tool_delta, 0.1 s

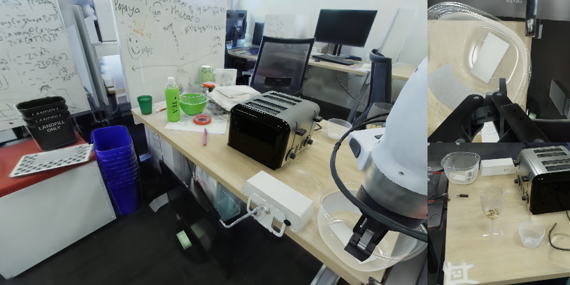R 279 339 225, 22 95 21, -71 30 -63, 53. Camera 468, 2 54 84, 100 -3 0

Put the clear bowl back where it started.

R504502531499501502489
